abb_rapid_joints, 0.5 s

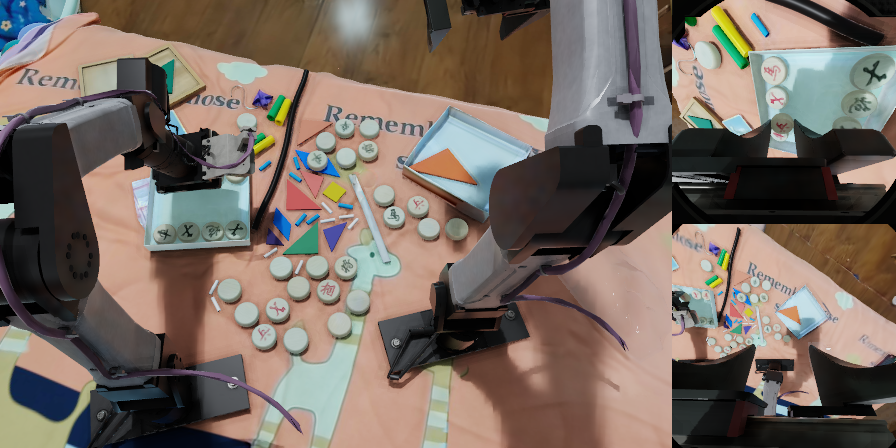R joints -11 86 111 -88 -4 -9, 276 -253 319, 45 -2 -89, -2 -100 1, 87. L joints -9 98 56 -32 16 91, 343 136 42, 22 -32 -92, -94 17 -29, 35. Camera -123 4 716, 43 -11 -90, -24 -97 0
T_ROB_R: MoveAbsJ [-11.4,86.4,111.2,-88.0,-4.3,-9.5], vmax, fine, tool0;
T_ROB_R: g_MoveTo 87.0;
T_ROB_L: MoveAbsJ [-9.3,97.9,56.1,-31.8,16.3,91.3], vmax, fine, tool0;
T_ROB_L: g_MoveTo 35.5;

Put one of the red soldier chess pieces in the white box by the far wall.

T_ROB_L: MoveAbsJ [-9.2,99.2,56.0,-31.3,16.3,91.4], vmax, fine, tool0;
T_ROB_L: g_MoveTo 0.0;
